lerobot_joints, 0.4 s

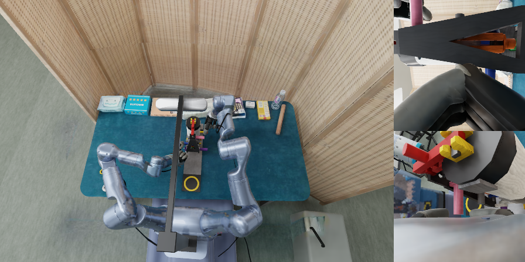R joints 120 -73 131 34 18 70 -165, 436 -64 303, -60 49 -63, 72 -1 -70, 28, tips -10 102 119, -23 122 145, -29 85 92, -45 83 82, -60 78 70. L joints -66 -80 -45 -121 -47 66 -71, 407 54 224, 97 -25 5, 5 1 -100, 19, tips -3 95 111, 16 113 142, 19 65 66, 34 65 59, 50 71 53. Camera -83 -48 1322, 46 2 -89, 5 -100 0
{"right_j1.pos": 120.1, "right_j2.pos": -73.2, "right_j3.pos": 131.3, "right_j4.pos": 34.2, "right_j5.pos": 17.6, "right_j6.pos": 69.7, "right_j7.pos": -165.0, "right_grip.pos": 29, "right_thumb_x.pos": -9.8, "right_thumb_y.pos": 101.6, "right_thumb_z.pos": 118.6, "right_index_x.pos": -22.7, "right_index_y.pos": 122.1, "right_index_z.pos": 145.2, "right_middle_x.pos": -29.5, "right_middle_y.pos": 84.8, "right_middle_z.pos": 92.0, "right_ring_x.pos": -45.0, "right_ring_y.pos": 82.8, "right_ring_z.pos": 82.1, "right_little_x.pos": -60.0, "right_little_y.pos": 78.1, "right_little_z.pos": 70.2, "left_j1.pos": -66.0, "left_j2.pos": -79.6, "left_j3.pos": -44.7, "left_j4.pos": -121.4, "left_j5.pos": -47.1, "left_j6.pos": 66.4, "left_j7.pos": -71.0, "left_grip.pos": 20, "left_thumb_x.pos": -3.0, "left_thumb_y.pos": 95.0, "left_thumb_z.pos": 110.6, "left_index_x.pos": 16.3, "left_index_y.pos": 112.9, "left_index_z.pos": 142.0, "left_middle_x.pos": 18.7, "left_middle_y.pos": 65.1, "left_middle_z.pos": 66.2, "left_ring_x.pos": 33.8, "left_ring_y.pos": 65.4, "left_ring_z.pos": 59.1, "left_little_x.pos": 50.0, "left_little_y.pos": 71.2, "left_little_z.pos": 53.3}

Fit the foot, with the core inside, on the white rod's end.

{"right_j1.pos": 120.1, "right_j2.pos": -73.3, "right_j3.pos": 131.3, "right_j4.pos": 33.8, "right_j5.pos": 17.6, "right_j6.pos": 70.0, "right_j7.pos": -165.0, "right_grip.pos": 37, "right_thumb_x.pos": -9.7, "right_thumb_y.pos": 102.0, "right_thumb_z.pos": 118.0, "right_index_x.pos": -22.8, "right_index_y.pos": 121.3, "right_index_z.pos": 145.0, "right_middle_x.pos": -29.5, "right_middle_y.pos": 84.8, "right_middle_z.pos": 92.0, "right_ring_x.pos": -45.0, "right_ring_y.pos": 82.8, "right_ring_z.pos": 82.1, "right_little_x.pos": -60.1, "right_little_y.pos": 78.1, "right_little_z.pos": 70.3, "left_j1.pos": -64.5, "left_j2.pos": -77.5, "left_j3.pos": -44.6, "left_j4.pos": -123.7, "left_j5.pos": -47.8, "left_j6.pos": 66.4, "left_j7.pos": -70.1, "left_grip.pos": 27, "left_thumb_x.pos": -3.1, "left_thumb_y.pos": 95.2, "left_thumb_z.pos": 110.1, "left_index_x.pos": 16.3, "left_index_y.pos": 112.1, "left_index_z.pos": 141.7, "left_middle_x.pos": 18.6, "left_middle_y.pos": 65.1, "left_middle_z.pos": 66.1, "left_ring_x.pos": 33.8, "left_ring_y.pos": 65.4, "left_ring_z.pos": 59.1, "left_little_x.pos": 49.9, "left_little_y.pos": 71.3, "left_little_z.pos": 53.2}
